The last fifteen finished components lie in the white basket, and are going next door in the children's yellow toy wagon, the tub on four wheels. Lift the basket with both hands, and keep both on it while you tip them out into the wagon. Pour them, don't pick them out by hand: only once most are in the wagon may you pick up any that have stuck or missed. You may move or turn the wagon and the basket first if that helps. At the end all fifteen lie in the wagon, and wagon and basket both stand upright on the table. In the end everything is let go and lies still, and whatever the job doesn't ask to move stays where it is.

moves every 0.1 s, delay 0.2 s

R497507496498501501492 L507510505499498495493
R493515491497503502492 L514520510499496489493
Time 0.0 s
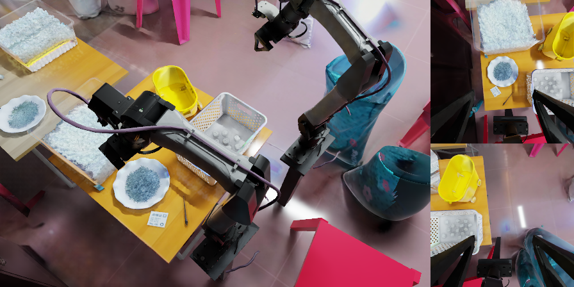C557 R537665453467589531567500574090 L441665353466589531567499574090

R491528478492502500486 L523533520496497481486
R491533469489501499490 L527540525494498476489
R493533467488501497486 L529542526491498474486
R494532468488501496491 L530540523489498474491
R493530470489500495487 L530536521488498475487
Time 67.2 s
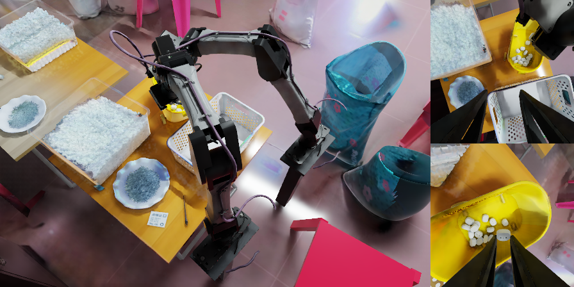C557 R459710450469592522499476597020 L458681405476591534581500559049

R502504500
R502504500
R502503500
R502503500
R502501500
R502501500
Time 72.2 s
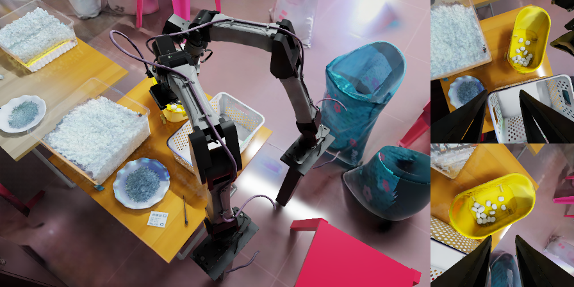C557 R469694447473594522499477597036 L458681405476591534581500559049

R503479495501500503500
R503479495501500504500
R502480496501500504500
R501485497
R500494499
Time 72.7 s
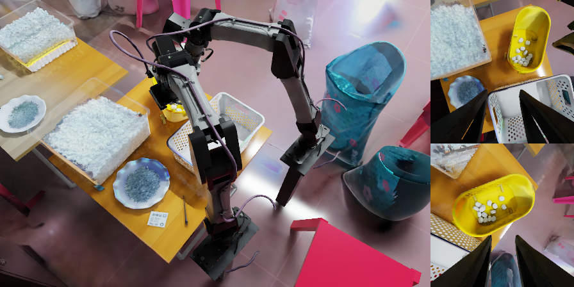C557 R470690446471593522499476597036 L458681405476591534581500559049

R499502500
R500506500
R500506500
R499505500
R499505500
R499505500
R499505500
R499505500
R500505500
R500505500
R499505500
R499505500
R500505500
R500503500
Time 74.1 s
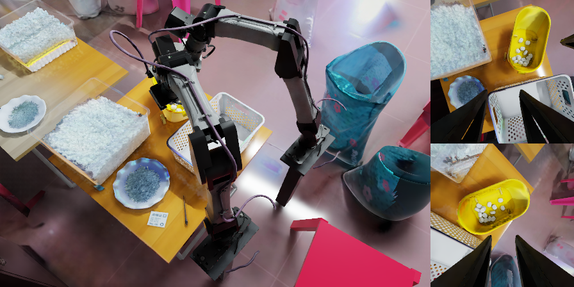C557 R470688446470592523499476597036 L458681405476591534581500559049

hold
hold
hold
hold
hold
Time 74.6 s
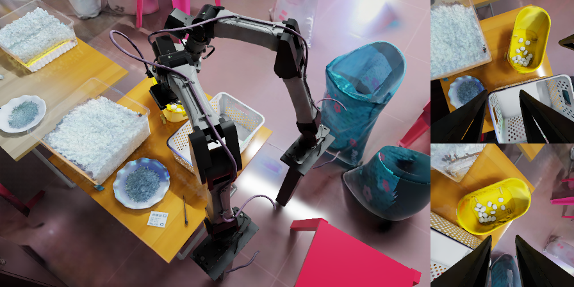C557 R470688446470593523499476597036 L458681405476591534581500559049

hold
hold
hold
hold
hold
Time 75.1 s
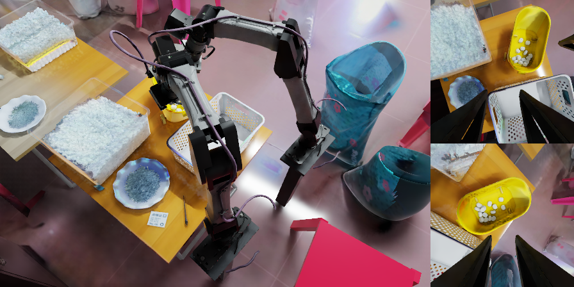C557 R470689446471593523499476597036 L458681405476591534581500559049

done
